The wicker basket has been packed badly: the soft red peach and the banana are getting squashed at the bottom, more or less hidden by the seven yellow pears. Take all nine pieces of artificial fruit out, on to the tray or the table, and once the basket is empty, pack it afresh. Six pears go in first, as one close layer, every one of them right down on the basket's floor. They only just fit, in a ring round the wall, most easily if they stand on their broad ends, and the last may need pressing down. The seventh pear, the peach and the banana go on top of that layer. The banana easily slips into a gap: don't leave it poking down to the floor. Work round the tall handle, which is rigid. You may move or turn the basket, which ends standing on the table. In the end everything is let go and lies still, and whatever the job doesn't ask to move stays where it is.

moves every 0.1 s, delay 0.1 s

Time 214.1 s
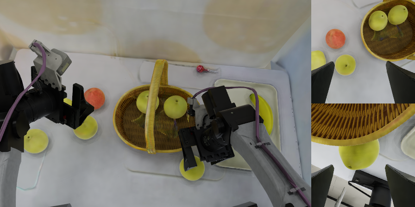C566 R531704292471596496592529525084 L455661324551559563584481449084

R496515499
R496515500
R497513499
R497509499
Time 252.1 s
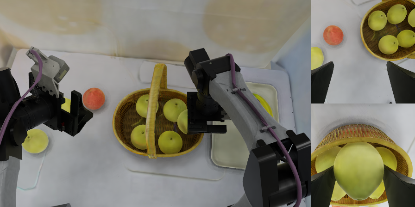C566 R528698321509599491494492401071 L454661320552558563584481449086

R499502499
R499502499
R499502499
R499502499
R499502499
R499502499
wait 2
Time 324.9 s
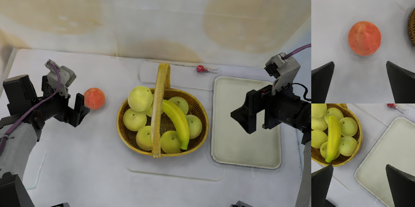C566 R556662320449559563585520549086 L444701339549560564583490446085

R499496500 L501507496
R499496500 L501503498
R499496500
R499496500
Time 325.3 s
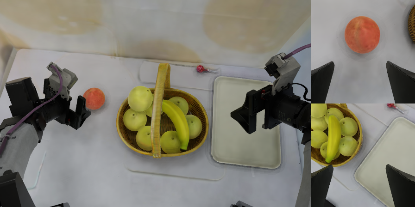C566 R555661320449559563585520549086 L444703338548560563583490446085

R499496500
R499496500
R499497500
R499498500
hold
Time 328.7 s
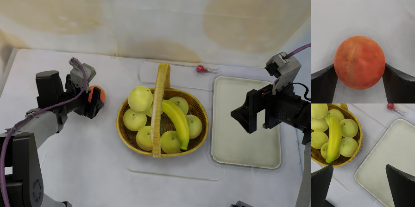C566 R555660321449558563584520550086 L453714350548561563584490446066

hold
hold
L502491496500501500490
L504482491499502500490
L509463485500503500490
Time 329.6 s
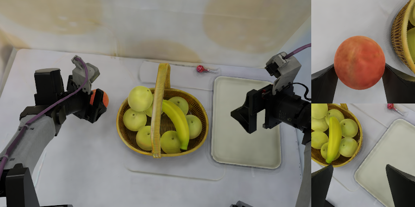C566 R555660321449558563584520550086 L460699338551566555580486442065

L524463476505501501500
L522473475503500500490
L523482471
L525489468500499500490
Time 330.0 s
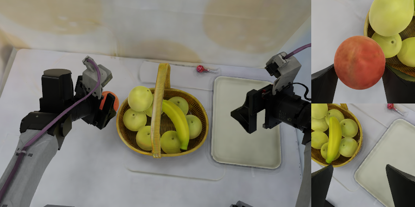C566 R555660321449558563584520550086 L471687329554563556577490437065

L523496467499499500504
L519504468497498500500
L514508473497498501490
L511509477497497501490
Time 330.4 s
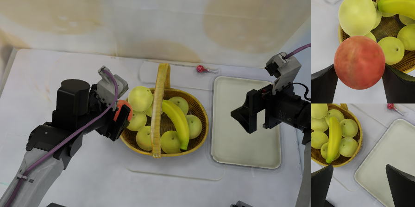C566 R555660321449558563584520550086 L480685320556563554575491434065

L505509484497497501490
L502512487498497500504
L501514489498497500500
L502514490498498500490
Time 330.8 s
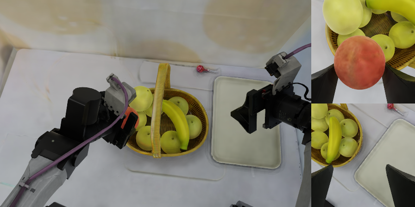C566 R555660321449558563584520550086 L482687317555565553575490435065

L501510493
L499510496500498500504
L498512497
L498513497500498500490
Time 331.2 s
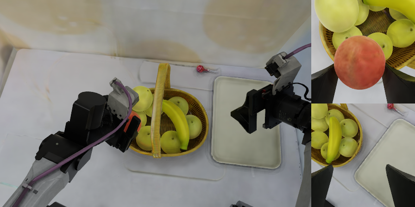C566 R555660321449558563584520550086 L483689317555564553575490435065

L498515497
L498514496
L498511496499499501504
L498510496
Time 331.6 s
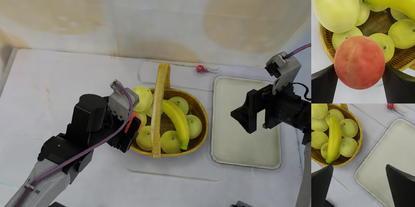C566 R555660321449558563584520550086 L484690317555564554576490435065

L497508497499499500490
L497508497
L497509496498499500504
L497509496
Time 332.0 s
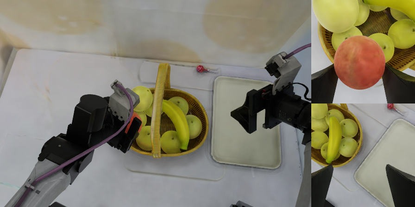C566 R555660321449558563584520550086 L484690317555564554576490435065

L497509496498499500490
L497509496
L497509496498499500504
L498509496
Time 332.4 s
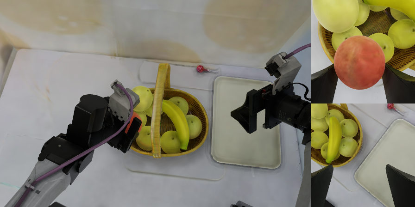C566 R555660321449558563584520550086 L484690317555564554576490435065

L498509496498499500490
L497509496
L497509496
L497509496499499501504
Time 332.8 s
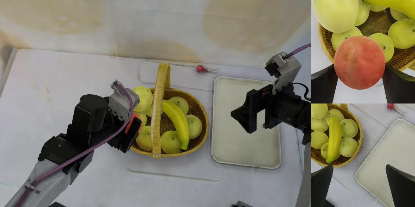C566 R555660321449558563584520550086 L484690317555564554576490435065

L497509496
L497509497499499501490
L497509496
L497509496499499500504
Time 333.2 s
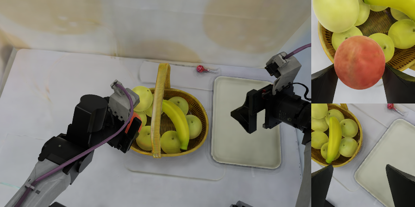C566 R555660321449558563584520550086 L484690317554564554576490436065

L497509496
L497508496498499500490
L497507497
L497507497499499500504
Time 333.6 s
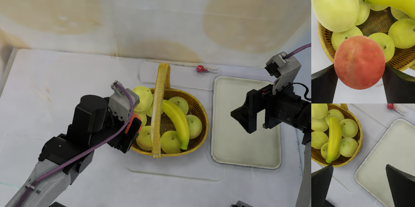C566 R555660321449558563584520550086 L484691317554564554576490436065

L498507497
L498507496499500500490
L497507497
L499512496499499500504
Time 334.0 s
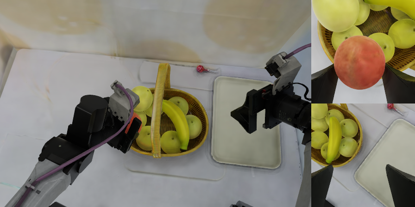C566 R555660321449558563584520550086 L484691317554564554576490436065

L500516496
L499518495498499501490
L498519495497499501490
L498517496498499501504
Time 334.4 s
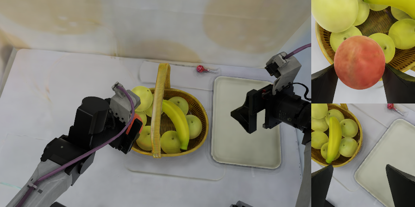C566 R555660321449558563584520550086 L484693317555564554576490435065

L498517496
L498517496498499501490
L498518496
L498516496498499501504
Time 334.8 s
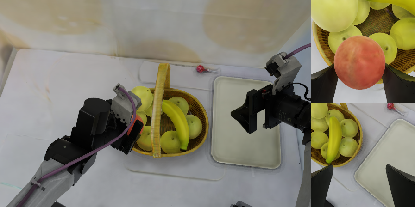C566 R555660321449558563584520550086 L485696317555564554576490435065

L497513495
L497510496498499500490
L497509496
L497509496499499500504
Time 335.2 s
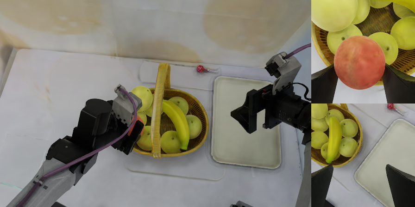C566 R555660321449558563584520550086 L485696317555564554576490435065

L497509495
L497509495498499500490
L497509495
L497508496498499500504
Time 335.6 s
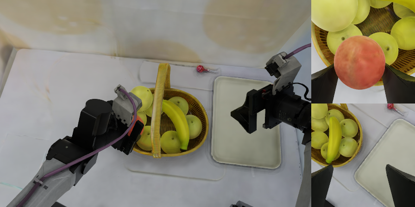C566 R555660321449558563584520550086 L485697317555564554576490435065

L497508496
L497508496499499501490
L497508496
L497508496499499500504
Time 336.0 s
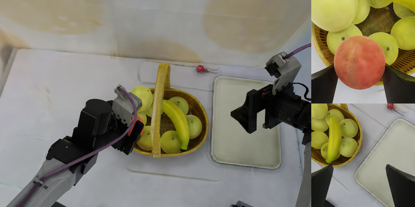C566 R555660321449558563584520550086 L485697317554564554576490435065

L497508496
L497508496498499500490
L497508495
L497508495498499500504
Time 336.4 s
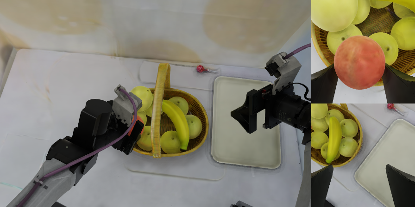C566 R555660321449558563584520550086 L485697317554564554576490435065

L497508496
L497508496499499500490
L497508495
L497508495498499501504
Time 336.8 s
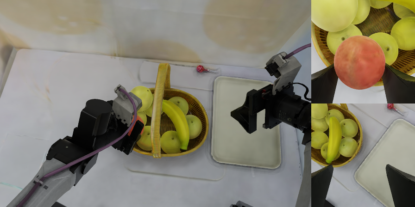C566 R555660321449558563584520550086 L485697317554564554576490435065

L497508495
L497508496499499500490
L496507496
L496508496498499501504
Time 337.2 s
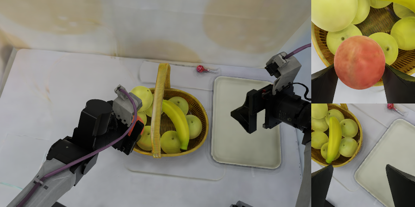C566 R555660321449558563584520550086 L485697317554564554576490435065

L497508496
L496510494499499500490
L495511493
L494512492499499500504
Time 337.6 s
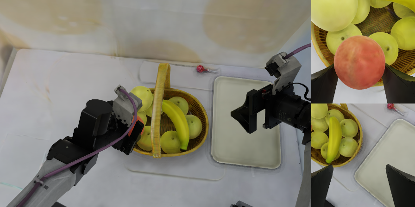C566 R555660321449558563584520550086 L485698316554564554576490436065

L494510493
L495508494499499500490
L496507494
L496507494499500500516
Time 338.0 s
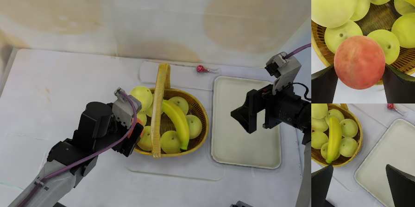C566 R555660321449558563584520550086 L485699316554564554576490436065

L496507494499500500516
L497507494499500500511
L496508494
L496507494
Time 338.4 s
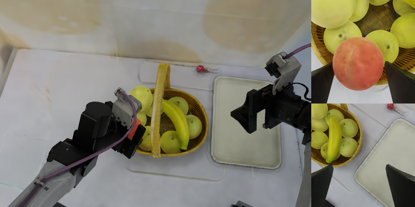C566 R555660321449558563584520550086 L485698316555564554575490435079

L495508494
L490501490
L486494486
L480481484497499500500
L478472486496499500500
L480455499495500497500
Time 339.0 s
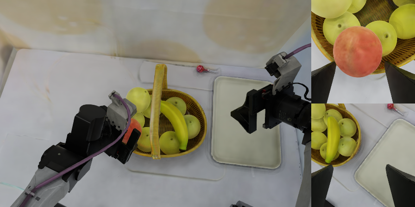C566 R555660321449558563584520550086 L477695309551571549578486439079

L485440511495502495500
L485437518498500492508
L484443517500499491508
L477451514505497491500
